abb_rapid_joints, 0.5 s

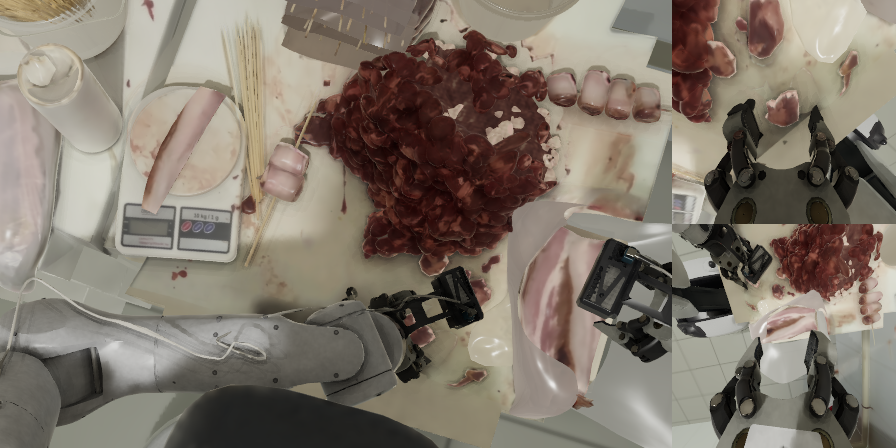R joints 65 -21 -66 -110 -6 -47 37, 370 -262 255, 9 49 -87, 98 -18 0, 61. L joints 54 -79 -17 -98 61 22 -71, 289 -79 20, 24 -29 -93, -77 -64 0, 68. Camera 204 -4 1222, 16 5 -99, 29 -96 0
T_ROB_R: MoveAbsJ [64.9,-21.0,-66.0,-109.9,-6.2,-47.4,37.1], vmax, fine, tool0;
T_ROB_R: g_MoveTo 61.4;
T_ROB_L: MoveAbsJ [53.6,-78.8,-17.2,-97.6,61.5,22.3,-71.3], vmax, fine, tool0;
T_ROB_L: g_MoveTo 67.8;

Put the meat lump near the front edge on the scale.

T_ROB_R: g_MoveTo 62.2;
T_ROB_L: MoveAbsJ [53.1,-78.5,-16.0,-96.0,60.6,22.4,-69.2], vmax, fine, tool0;
T_ROB_L: g_MoveTo 68.9;
